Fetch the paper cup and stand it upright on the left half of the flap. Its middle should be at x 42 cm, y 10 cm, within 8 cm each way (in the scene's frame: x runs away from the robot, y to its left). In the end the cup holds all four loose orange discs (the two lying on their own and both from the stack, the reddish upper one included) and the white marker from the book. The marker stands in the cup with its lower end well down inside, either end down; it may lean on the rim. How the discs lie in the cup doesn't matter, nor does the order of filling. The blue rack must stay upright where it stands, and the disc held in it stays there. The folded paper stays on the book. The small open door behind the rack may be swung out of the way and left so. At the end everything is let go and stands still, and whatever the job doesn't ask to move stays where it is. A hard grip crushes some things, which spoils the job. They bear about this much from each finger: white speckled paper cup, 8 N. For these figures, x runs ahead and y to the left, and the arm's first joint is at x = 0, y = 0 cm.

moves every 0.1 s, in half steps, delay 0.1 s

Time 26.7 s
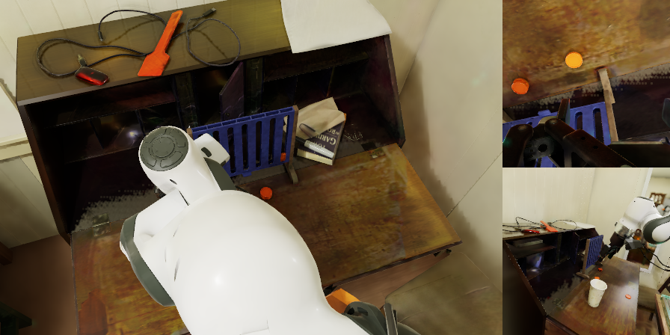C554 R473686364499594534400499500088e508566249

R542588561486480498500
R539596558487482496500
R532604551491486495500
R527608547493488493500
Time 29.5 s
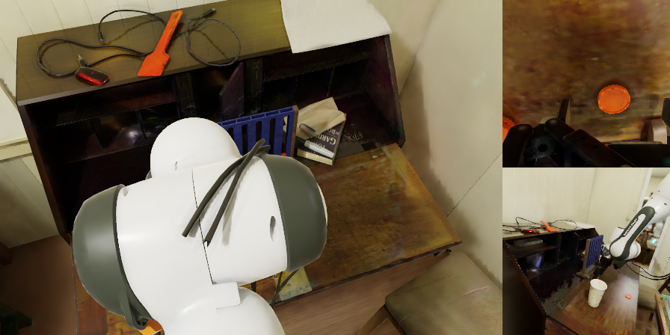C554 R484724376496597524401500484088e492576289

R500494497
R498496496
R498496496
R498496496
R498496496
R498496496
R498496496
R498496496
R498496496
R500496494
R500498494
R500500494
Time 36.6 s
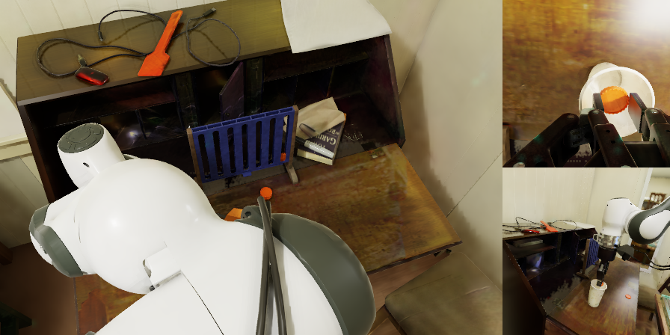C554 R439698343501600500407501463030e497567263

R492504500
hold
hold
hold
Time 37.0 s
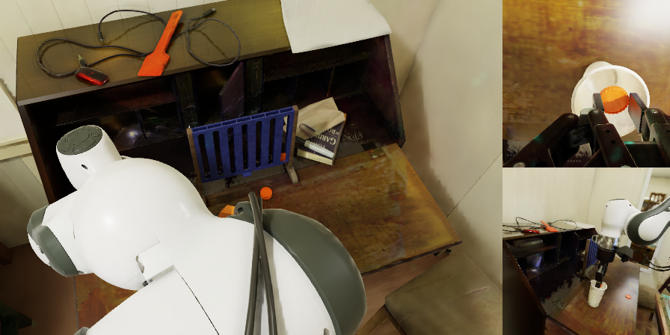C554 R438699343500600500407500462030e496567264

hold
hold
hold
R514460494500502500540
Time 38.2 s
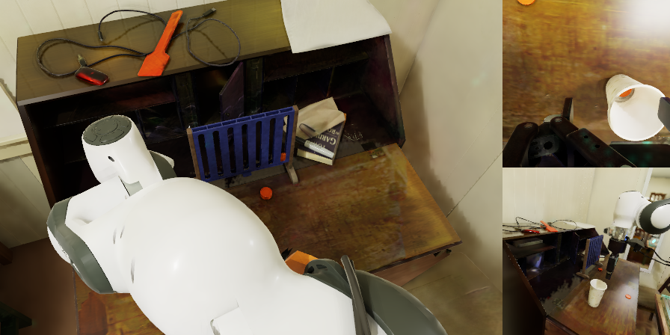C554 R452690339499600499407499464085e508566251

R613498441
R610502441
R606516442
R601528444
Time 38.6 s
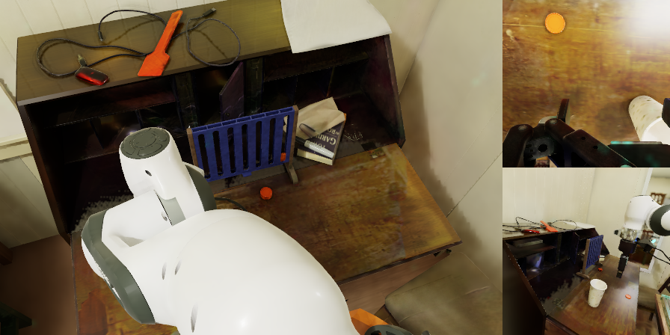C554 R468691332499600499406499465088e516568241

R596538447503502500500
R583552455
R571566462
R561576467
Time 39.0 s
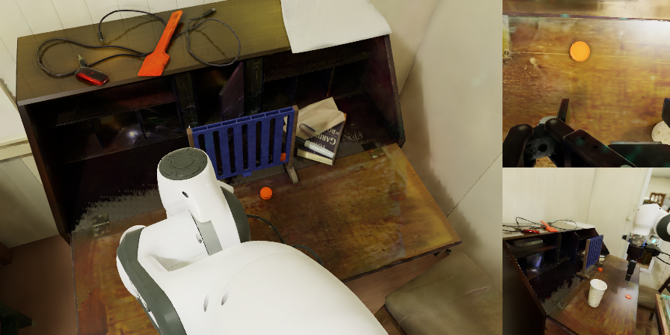C554 R480698327500600498406499466088e519569235

R549586471
R540592477
R533594482
R528574488
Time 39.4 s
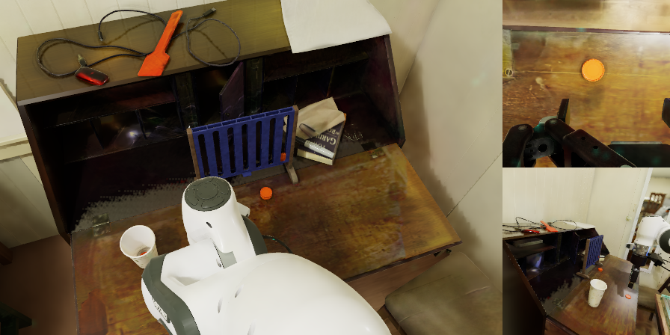C554 R485708324498600500406498467088e518568238

R522566491
R518558495
R515552495
R514548494
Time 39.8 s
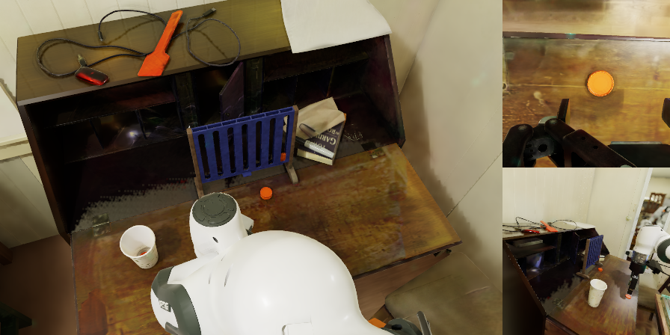C554 R487718323499600500406499467088e512567249

R512540492
R510534493
R507530493
R505526494
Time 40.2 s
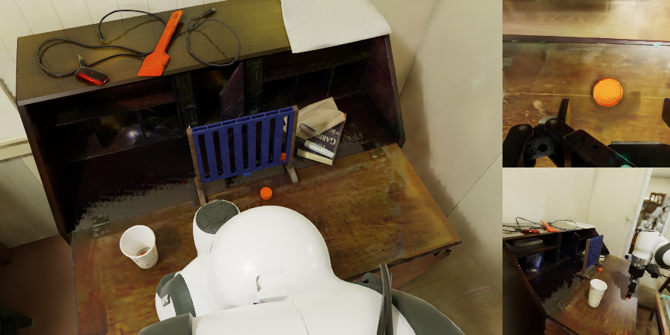C554 R488722323499600500406499467088e509566256

R503524494
R503522494
R500516494
R500512494
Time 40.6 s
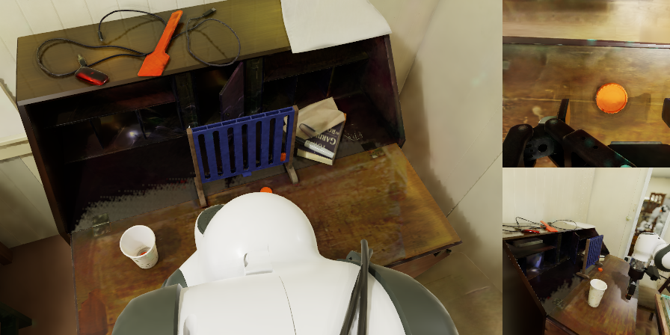C554 R489725323500600500406500466088e507567261

R500506494
R500504497
hold
hold
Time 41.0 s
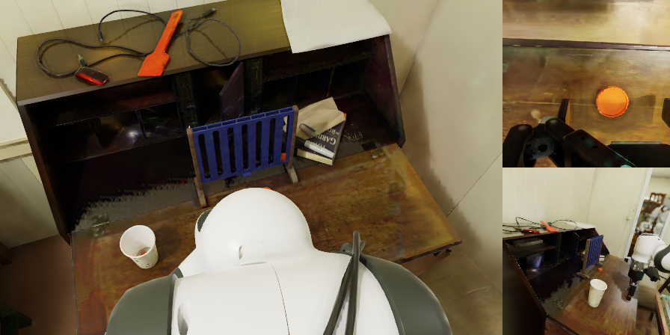C554 R489726322500600500406500466088e506567262

hold
hold
R501502496500500500460
R503502497500502500460
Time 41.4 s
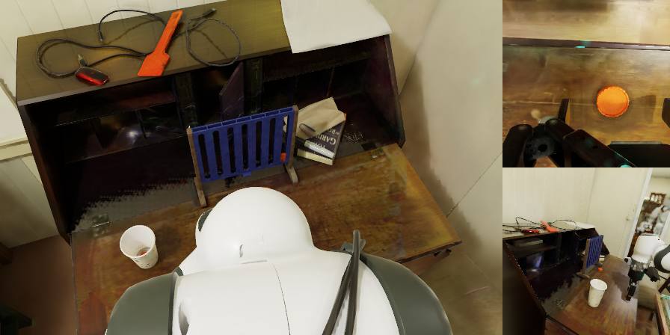C554 R489727323500600500406500466087e506567263

R503502497500502500460
R503502497500500500460
R501500499500500500460
R501500499500500500460
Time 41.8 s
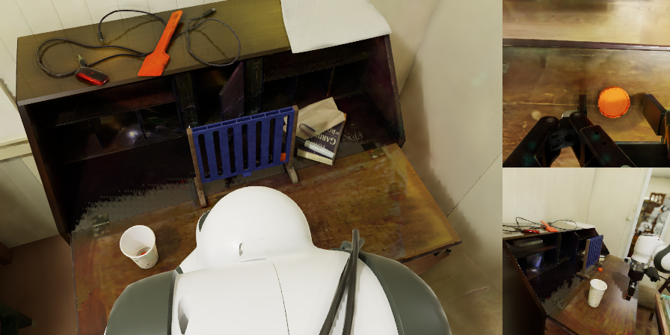C554 R489727322500600500406500466052e506567263

R501500499500500500460
R501500499500500500462
R501500499500500500471
R501500499500500500471
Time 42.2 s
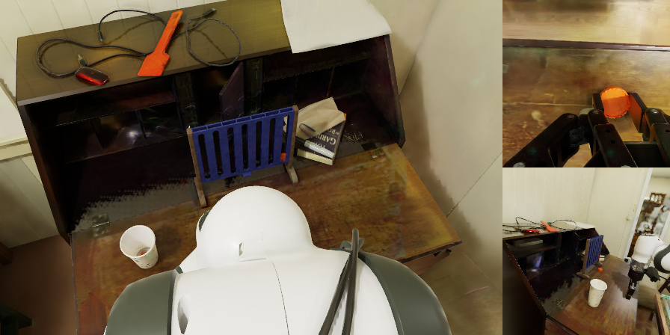C554 R489727322500600500406500466030e506567262

R501500499500500500471
hold
R499452499
R496406502
R486360506
R475328515503498500490
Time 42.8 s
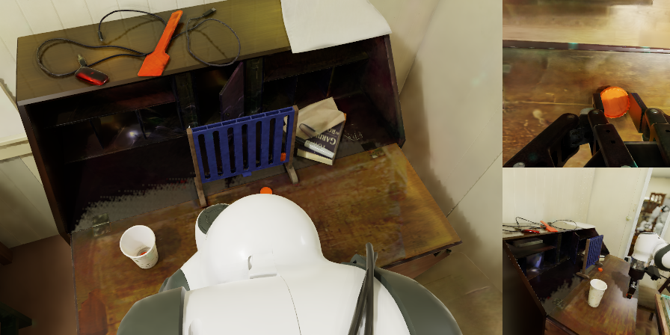C554 R488721322500600497406499465030e510567254

R478362512
R464368513506498500490
R448376515503496500490
R430392522500494497490
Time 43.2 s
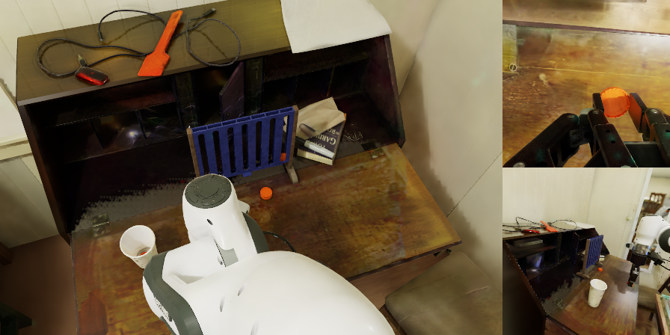C554 R485704325499600500407499462030e519569236

R418410530500494497490
R415428533498492496490
R437454523497496494490
R434472526494496495490
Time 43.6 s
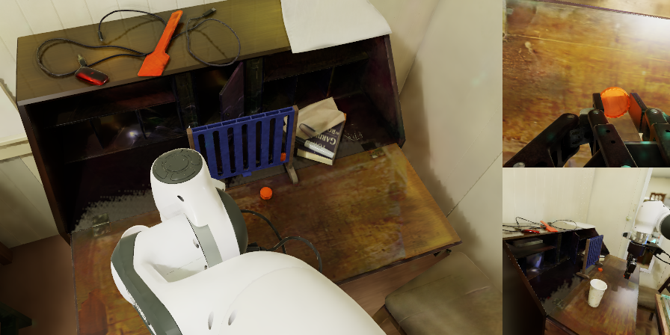C554 R472691329498600502410499456030e521570234

R426486532494494495490
R414490537494492495490
R428494534496494493490
R422498537497494494490
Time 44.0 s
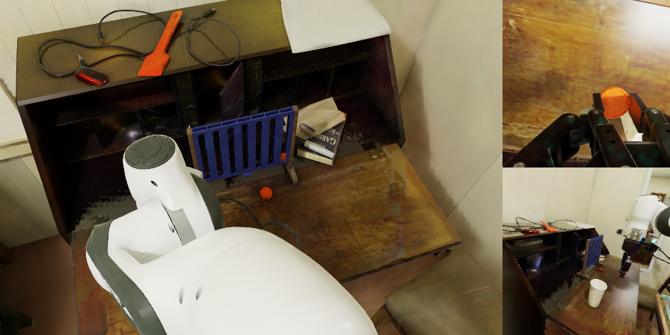C554 R464689332497600501412498453030e518568239

R417502540497492494490
R404504544498492496490
R421504538498492496490
R421512538498492496490
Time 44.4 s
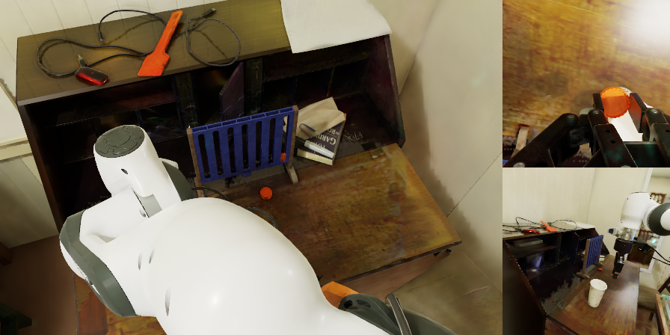C554 R454689336498600501415499448030e512567248

R428518537497494497490
R428518534497494497490
R433518531499492499490
R439514528499492499490
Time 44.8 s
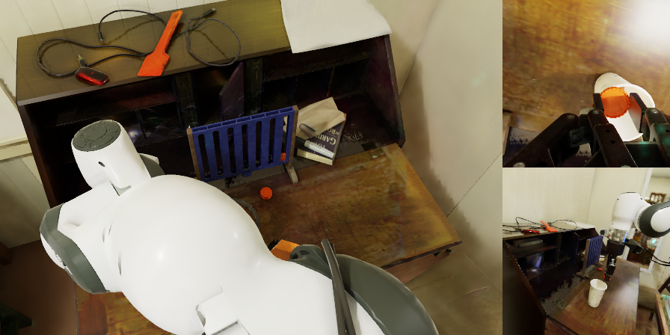C554 R445692340499600500416500445030e505566255

R453510521
R464512515
R473514511
R478516506
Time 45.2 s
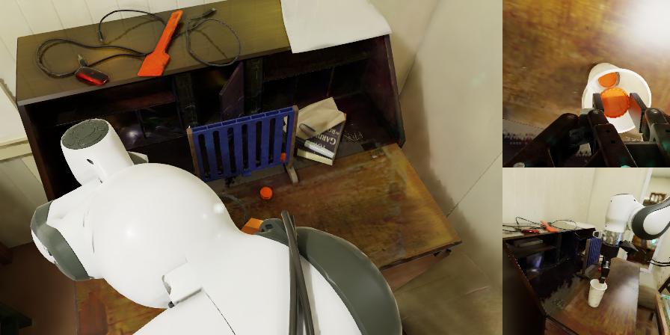C554 R441695343500600500418500443030e500566260

R480516504
R480516504
R482516502
R482512502
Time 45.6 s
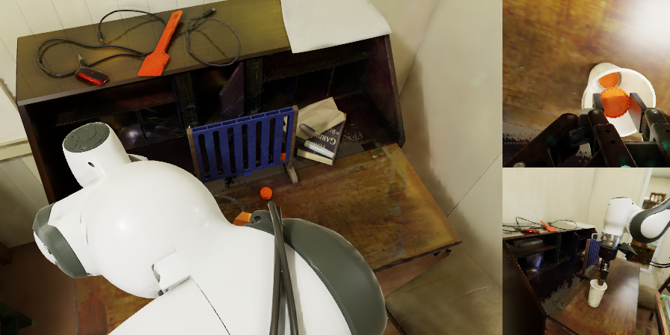C554 R440697343500600500418500443030e498567262

R483508501
R483502501
R483500501
R483498501
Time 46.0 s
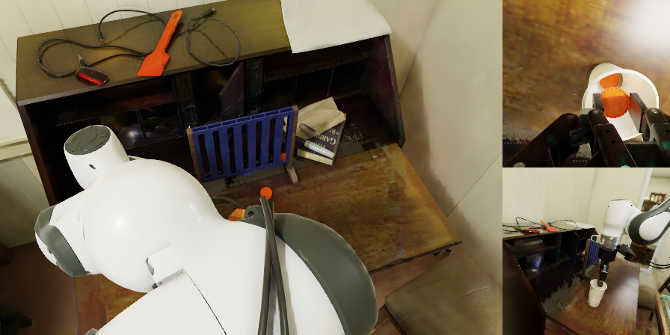C554 R440699343500600500418500443030e497567263

R483498501
R486498501
R489498500
R493500502
hold
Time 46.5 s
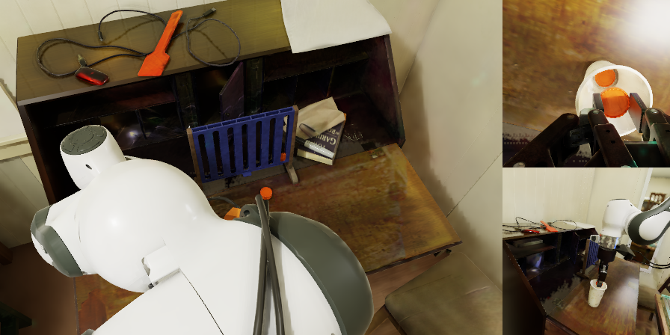C554 R438698343499600500418500443030e497567263

hold
hold
hold
R503498497
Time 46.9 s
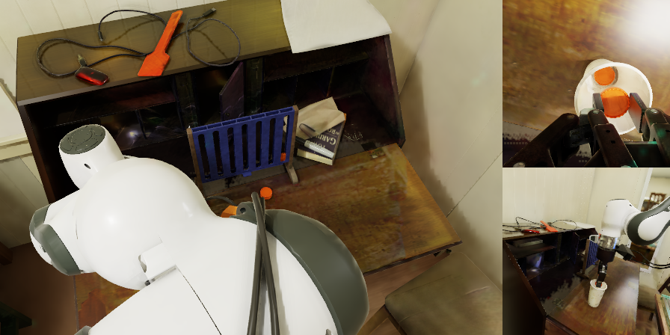C554 R438699343500600500418500443030e496567264

R503498497
R503498497
R503498497
R503498497
R503498497
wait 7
R513458507501502501540
R526422516501506501540
R549426532506510503540
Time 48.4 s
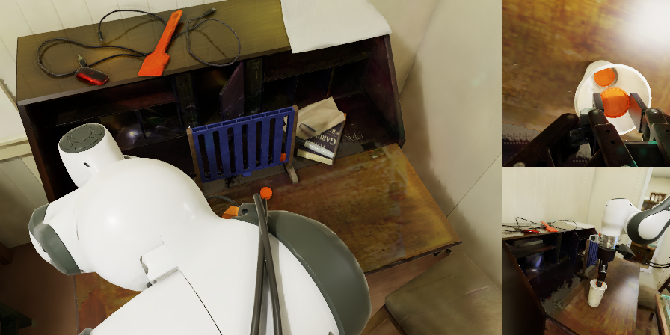C554 R438697343500600499418499443034e497567263

R572446546507512504540
R588478552509512503540
R574500538506508500532
R573510536506506500523
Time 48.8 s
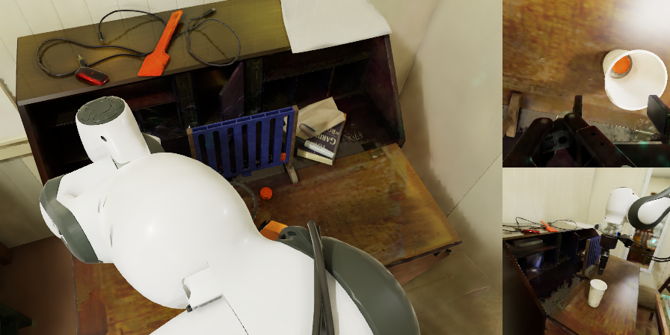C554 R447688350497600502414498449069e503566259

R574512538508506500514
R582510547510508501505
R568510539510506501500
R569508540511506502500
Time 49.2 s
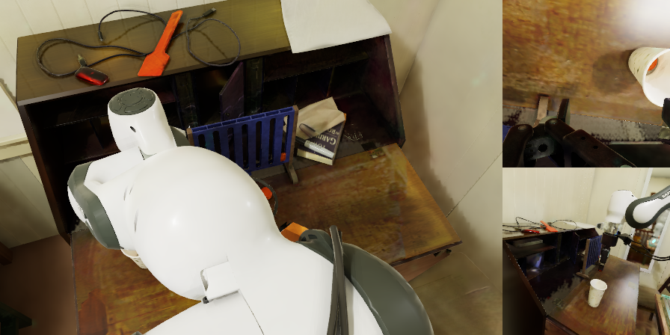C554 R457688356497600503411498455088e504566259

R572508546513506501500
R581508551513508501500
R567510540511504500500
R569512543511506500500
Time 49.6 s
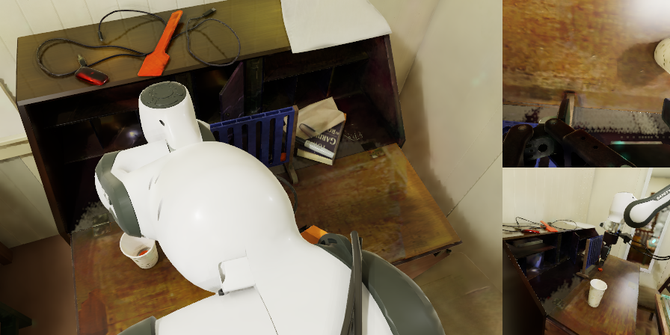C554 R467687362495600506408498460088e505566259

R571512547511506500500
R581514554513508501500
R567516546511506500500
R568520547510506498500
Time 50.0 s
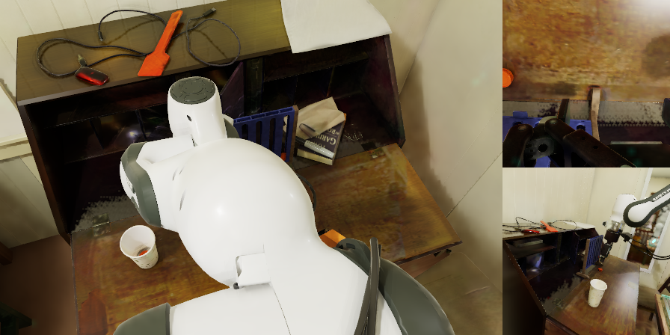C554 R478687368494599511406498466088e507566260

R568524553508506500500
R577526561511508500500
R564524554508506500500
R566530556508506500500
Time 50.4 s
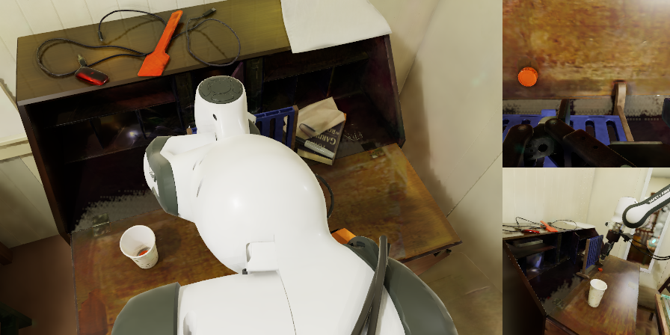C554 R486688373494599514405498470088e507567262

R567536560510508498500
R576542565510510498500
R563538556508506497500
R561548554508506497500
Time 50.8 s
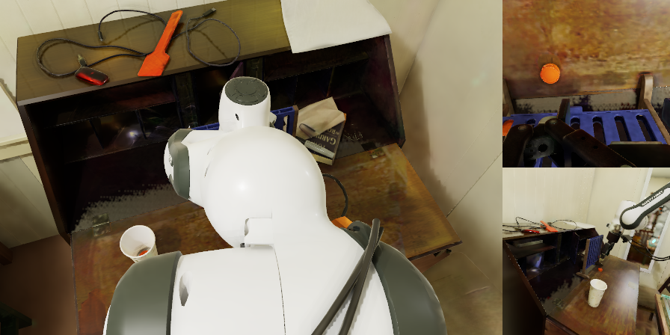C554 R495691378493598517403497475088e505567266

R563556556508506497500
R571568558510508495500
R561558549508504494500
R557570545507504493500
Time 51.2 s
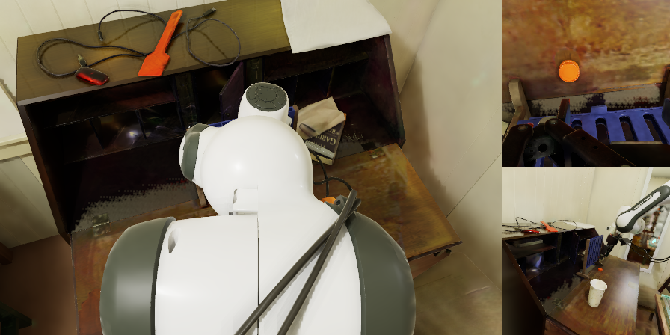C554 R503697384493598520402497480088e502569274

R550580541505504494500
R550588541505504494500
R542576537505502494500
R534574531504500493500
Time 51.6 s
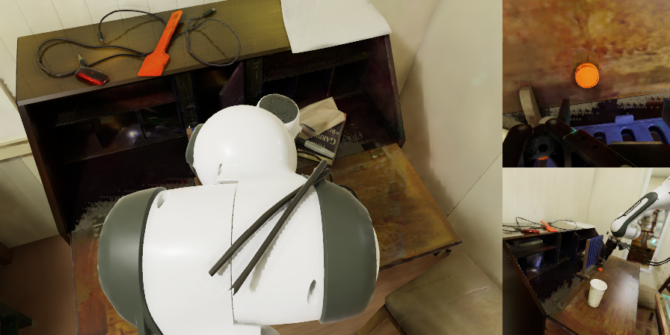C554 R508706387493597522401496483088e499572282

R526566527504498493500
R523560522504498493500
R522556518504498493500
R520548516505498494500
